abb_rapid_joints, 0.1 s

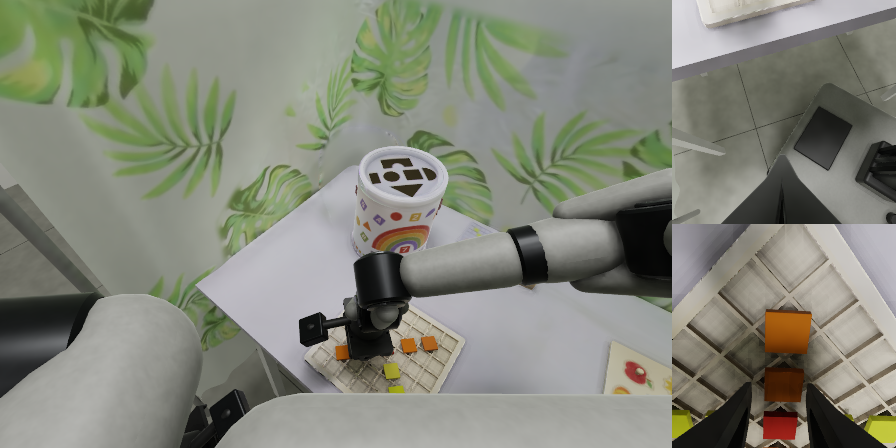R joints -53 20 -93 -105 21 67 -22, 324 9 31, 0 1 -100, 99 13 0, 34. L joints 15 105 -57 -133 13 -17 8, 185 189 26, 38 -60 -71, -84 -54 0, 0. Torso joints 640. Base. Camera 66 58 619, 69 0 -72, 0 -100 0
T_ROB_R: MoveAbsJ [-52.5,19.8,-92.8,-105.2,20.6,67.4,-21.9], vmax, fine, tool0;
T_ROB_R: g_MoveTo 34.4;
T_ROB_L: MoveAbsJ [14.8,104.8,-57.0,-132.9,13.4,-17.2,7.8], vmax, fine, tool0;
T_ROB_L: g_MoveTo 0.0;
Set_torso [640.0];
Set_base [0.0,0.0,0.0];

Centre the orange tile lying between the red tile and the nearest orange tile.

T_ROB_R: MoveAbsJ [-55.1,23.6,-92.8,-110.9,22.1,68.2,-21.9], vmax, fine, tool0;
T_ROB_R: g_MoveTo 34.7;
